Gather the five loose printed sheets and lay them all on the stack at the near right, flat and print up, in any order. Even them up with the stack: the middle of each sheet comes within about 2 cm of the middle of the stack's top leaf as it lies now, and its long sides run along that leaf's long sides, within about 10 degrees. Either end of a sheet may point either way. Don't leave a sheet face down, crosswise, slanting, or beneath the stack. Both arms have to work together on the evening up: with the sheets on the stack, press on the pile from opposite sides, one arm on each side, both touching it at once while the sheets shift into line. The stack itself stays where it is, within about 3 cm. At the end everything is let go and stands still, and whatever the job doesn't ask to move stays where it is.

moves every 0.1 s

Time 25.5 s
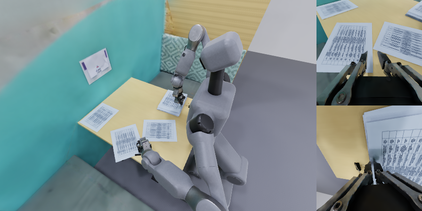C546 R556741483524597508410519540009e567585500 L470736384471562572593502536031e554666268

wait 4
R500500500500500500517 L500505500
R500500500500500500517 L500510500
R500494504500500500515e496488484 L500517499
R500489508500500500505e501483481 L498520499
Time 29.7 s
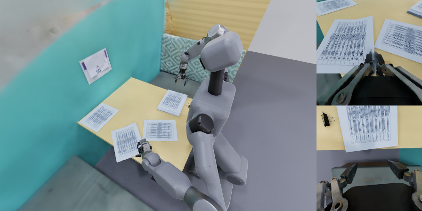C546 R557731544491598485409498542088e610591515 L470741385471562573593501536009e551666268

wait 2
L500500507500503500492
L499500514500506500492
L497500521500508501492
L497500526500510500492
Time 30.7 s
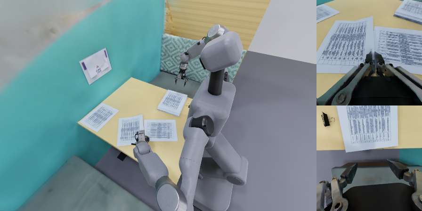C546 R557731544491598485409498542088e610591515 L471741404490561578599501512009e518657274

L496503518499508500492e498544510
L497499530500510500492e501568516
L494495539502510501492
L495494538501510501492
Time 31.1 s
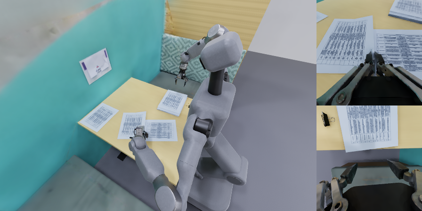C546 R557731544491598485409498542088e610591515 L471742415501562578600501498009e516676280

L497495536501509501492
L499494536501509501492
L501495535500509500492
L502495535500509500492
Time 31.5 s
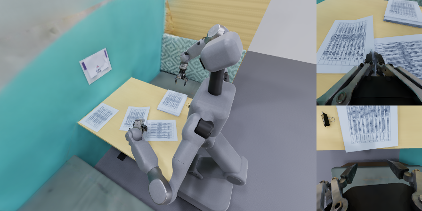C546 R557731544491598485409498542088e610591515 L473740429512562577599501484009e508689293

L502495535501508500492
L505496534501508500492
L507497533500508501492e478509530
L508497533500507501492e479506529
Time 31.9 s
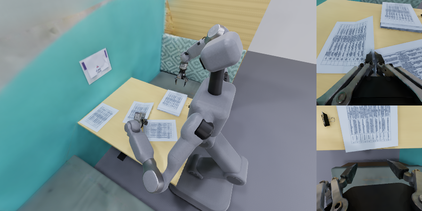C546 R557731544491598485409498542088e610591515 L476738443520562576596502473009e499695305

L510498533500507500492
L512499532500506500492
L513499531500506500492
L516499530500506500492
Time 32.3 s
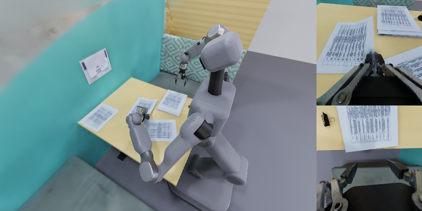C546 R557731544491598485409498542088e610591515 L482738456527562574593502464009e494699317

L516499530500505500492
L519500529500504500492
L521500528500504500492e490502524
L523500526500504500492e491500522
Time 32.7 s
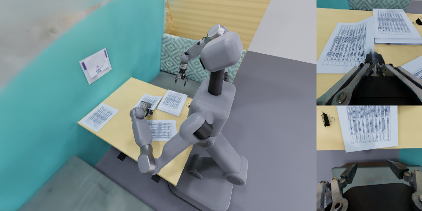C546 R557731544491598485409498542088e610591515 L490738467532562572591502459009e490701327

L523500524499504500492
L526500522
L527500521500502501492
L531500517
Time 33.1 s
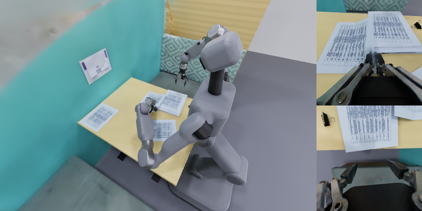C546 R557731544491598485409498542088e610591515 L500738476533562571590502456009e489703335

L534500514
L535500511e502504507
L537499509e497498505
L537499504
